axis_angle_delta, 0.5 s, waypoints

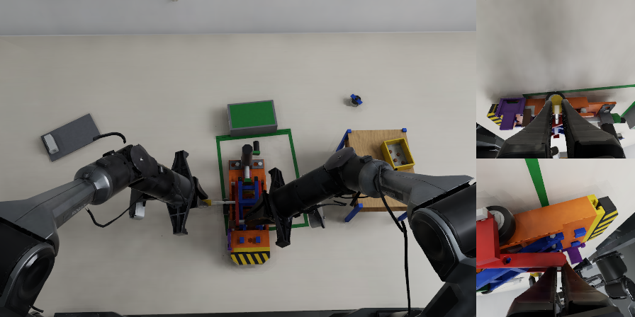R 216 -31 67, -19 72 -67, -96 0 27, 6. L 259 74 61, 2 -47 -88, 100 1 1, 12. Camera 3 3 850, 41 -1 -91, -2 -100 0

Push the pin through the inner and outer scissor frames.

right position: 0.0 0.0 0.0; rotation: -0.06 0.79 -0.61 0.1; gripper: 0.0
left position: 0.0 -0.4 -0.2; rotation: 0.10 0.97 -0.24 0.5; gripper: 0.0
